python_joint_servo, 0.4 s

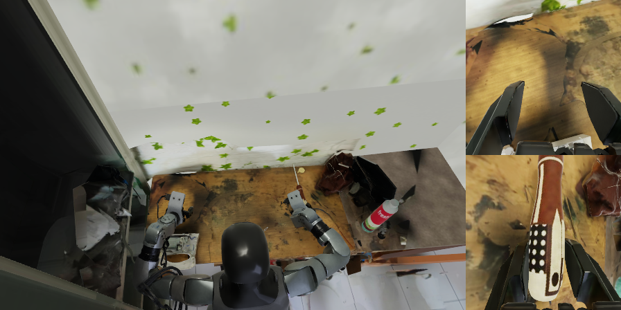R joints -43 -59 31 -4 77 60 -45, 318 -281 43, 56 -37 -74, 8 -86 50, 30. L joints -33 69 5 -17 -83 69 12, 326 207 136, 69 -25 -68, -34 -94 0, 57. Camera -133 46 1145, 56 -4 -83, -9 -100 -1
right.servo_j([-0.749, -1.038, 0.543, -0.075, 1.343, 1.054, -0.789])
right.gripper.move(0.030)
left.servo_j([-0.568, 1.204, 0.096, -0.294, -1.449, 1.208, 0.206])
left.gripper.move(0.057)

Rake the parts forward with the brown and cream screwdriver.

right.servo_j([-0.742, -1.130, 0.597, -0.037, 1.206, 1.006, -0.622])
right.gripper.move(0.000)
